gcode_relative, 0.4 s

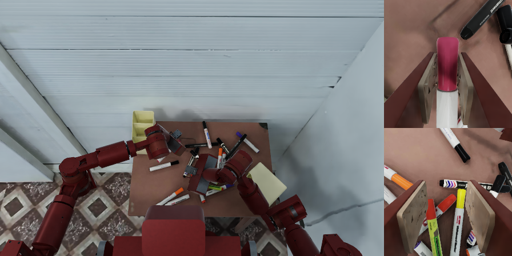R 374 -35 119, 31 39 -87, 92 -34 18, 29. L 519 31 67, 24 -23 -94, -69 -73 1, 14. Camera -1 -21 1282, 44 -1 -90, 0 -100 1

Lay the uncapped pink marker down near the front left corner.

T1 G91 G1 X0.0 Y0.0 Z0.0 A0.0 B0.0 C0.0 S29.5
T2 G91 G1 X-9.9 Y9.3 Z1.6 A1.3 B1.3 C16.5 S0.0
